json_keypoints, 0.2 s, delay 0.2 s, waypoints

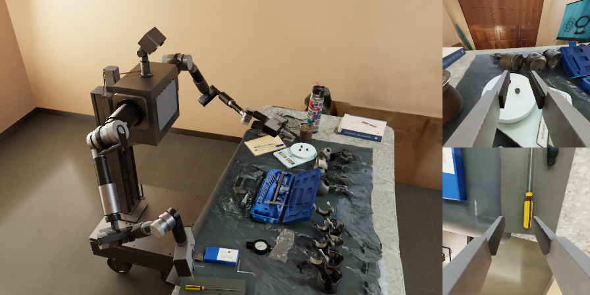R 499 -656 104, 16 6 -99, 23 -97 -2, 33. L 735 356 113, 93 -29 -24, -29 -96 0, 25. Base. Head 0 43. Camera 862 -1538 1304, -23 79 -56, 96 28 0
{"right": {"points": [480.2, -662.9, 222.4, 492.5, -630.1, 104.6, 505.0, -682.1, 103.6]}, "left": {"points": [623.9, 390.7, 140.8, 728.8, 334.9, 112.7, 742.0, 377.7, 112.5]}, "base": [0.0, 0.0, 0.000], "head": [0.000, 0.751]}

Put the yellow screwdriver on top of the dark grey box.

{"right": {"points": [479.6, -659.2, 229.6, 492.8, -626.1, 111.8, 505.8, -678.9, 111.0]}, "left": {"points": [624.4, 390.8, 142.2, 728.9, 334.8, 113.1, 742.2, 377.5, 113.1]}, "base": [0.0, 0.0, -0.001], "head": [0.000, 0.748]}
